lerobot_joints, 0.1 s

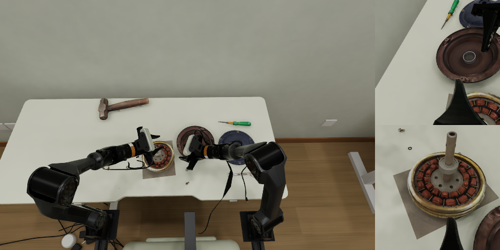R joints 29 112 -43 -65 -38 29, 289 -12 126, 23 77 -59, 96 -29 -1, 57. L joints -16 87 -30 64 -36 -14, 297 97 202, 49 -72 -49, -87 -37 -33, 41. Camera -100 -20 1048, 50 -1 -87, 1 -100 1
{"right_j1.pos": 28.5, "right_j2.pos": 111.6, "right_j3.pos": -43.3, "right_j4.pos": -65.1, "right_j5.pos": -38.2, "right_j6.pos": 28.5, "right_grip.pos": 57, "left_j1.pos": -16.2, "left_j2.pos": 87.4, "left_j3.pos": -30.1, "left_j4.pos": 63.8, "left_j5.pos": -36.3, "left_j6.pos": -13.7, "left_grip.pos": 41}

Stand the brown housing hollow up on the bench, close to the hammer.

{"right_j1.pos": 26.6, "right_j2.pos": 95.7, "right_j3.pos": -29.8, "right_j4.pos": -49.6, "right_j5.pos": -25.1, "right_j6.pos": 21.3, "right_grip.pos": 58, "left_j1.pos": -33.5, "left_j2.pos": 90.2, "left_j3.pos": -41.4, "left_j4.pos": 47.8, "left_j5.pos": -4.1, "left_j6.pos": -14.2, "left_grip.pos": 49}
